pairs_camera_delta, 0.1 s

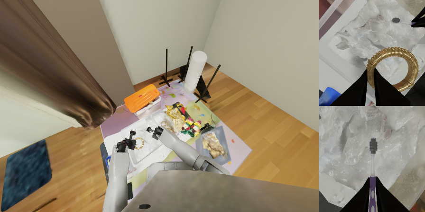R -41 296 913, -23 43 88, 41 -78 48, 12. L -227 324 801, 16 21 97, 95 23 -20, 13. Base. Camera 1035, -4 -55 -83

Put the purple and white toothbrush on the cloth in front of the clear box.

R: position x=-8 y=-17 z=-25 rotation rx=-0.4 ry=-8.3 rz=-6.6 grip=-12 | L: position x=+0 y=+0 z=+0 grip=-13 | base forward=+0 left=+0 turn_left=+0.0
